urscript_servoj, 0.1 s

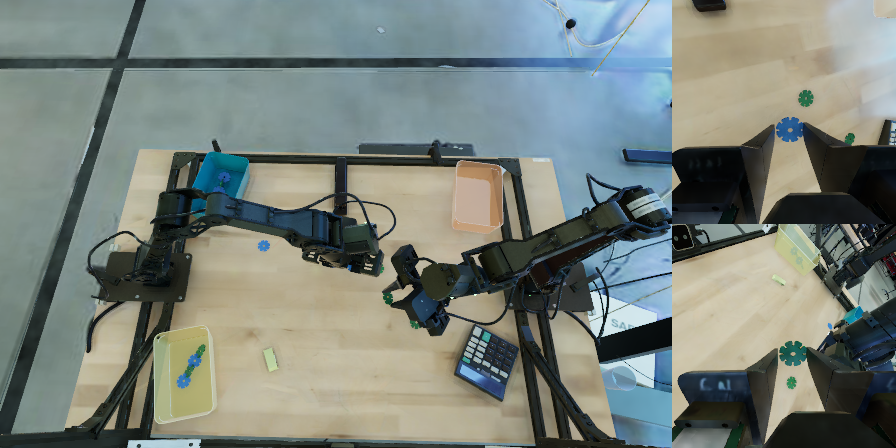R joints 19 77 47 -15 13 -32, -75 -100 165, 0 71 -70, 72 49 50, 32. L joints 3 119 89 -39 -5 -71, 25 -16 78, 8 -34 -94, -29 -91 30, 31. Camera -305 16 1027, 42 1 -91, 2 -100 0
servoj([0.3370, 1.3389, 0.8128, -0.2669, 0.2303, -0.5532]) # right
rq_move(154) # right
servoj([0.0517, 2.0802, 1.5553, -0.6885, -0.0811, -1.2307]) # left
rq_move(155) # left

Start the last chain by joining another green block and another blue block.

servoj([0.3425, 1.3194, 0.8214, -0.2935, 0.2309, -0.5494]) # right
rq_move(171) # right
servoj([0.0199, 2.0572, 1.5505, -0.6751, -0.0915, -1.2302]) # left
rq_move(172) # left
